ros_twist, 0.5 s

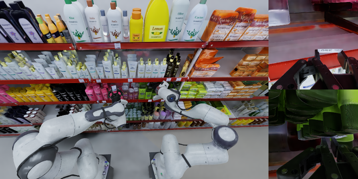R 622 -231 507, 87 26 -42, -28 96 2, 14. L 507 128 582, 97 21 12, -22 98 4, 40. Camera -129 -18 1276, 66 -4 -75, -4 -100 1

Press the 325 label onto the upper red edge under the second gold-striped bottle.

right_twist: {linear: {x: 0.000, y: -0.015, z: 0.001}, angular: {x: 0.00, y: -0.01, z: 0.00}}
right_gripper: {position: 0.014}
left_twist: {linear: {x: 0.015, y: 0.003, z: 0.045}, angular: {x: 0.13, y: -0.57, z: -0.29}}
left_gripper: {position: 0.028}
